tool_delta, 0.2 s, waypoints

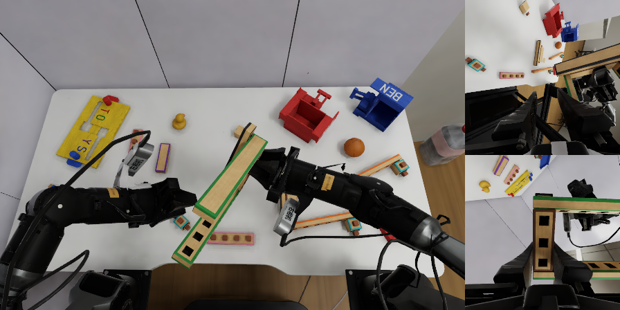R 12 520 215, -92 9 38, -36 -57 -74, 31. L -114 562 143, 72 67 18, 63 -74 25, 39. Camera 854, -3 92 40, 100 4 0

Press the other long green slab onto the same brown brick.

R500500500500500500469 L494521501490495490499
